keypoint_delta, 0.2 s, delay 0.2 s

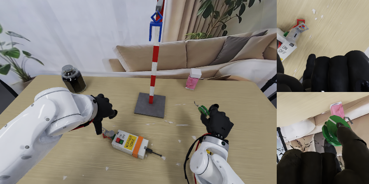R 308 492 320, -24 35 91, -85 37 -37, 19, tips 13 -134 200, 20 -152 190, -4 -128 129, 4 -129 100, 23 -132 101. L -160 462 262, -19 95 -23, 32 29 90, 66, tips -40 117 201, -22 199 197, -21 139 96, -6 135 87, 10 128 81. Camera 621, -1 74 68, 100 1 0

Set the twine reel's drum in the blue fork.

R473482464458505487496496497t500500500 L497487516525504475522488472
